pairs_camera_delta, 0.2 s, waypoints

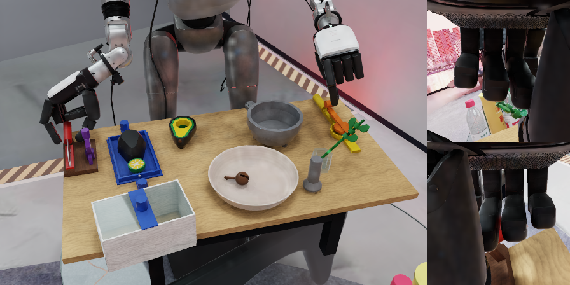R -336 -8 1086, 12 99 -5, -98 11 -16, 31, tips 5 92 209, -10 170 199, -14 78 131, -32 79 122, -51 87 115. L 277 -99 1055, -16 93 34, 23 -30 93, 27, tips -57 -97 195, -70 -170 185, -50 -79 119, -66 -78 108, -83 -83 96. Camera 874, 0 -79 -62

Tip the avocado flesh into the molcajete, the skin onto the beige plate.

R: position x=-1 y=-1 z=-6 rotation rx=-0.9 ry=-0.3 rz=+0.5 grip=+11 index index_x=+0 index_y=+0 index_z=+0 | L: position x=+0 y=+0 z=+0 grip=+7 thumb thumb_x=+0 thumb_y=+0 thumb_z=+0 index index_x=+0 index_y=+1 index_z=+0
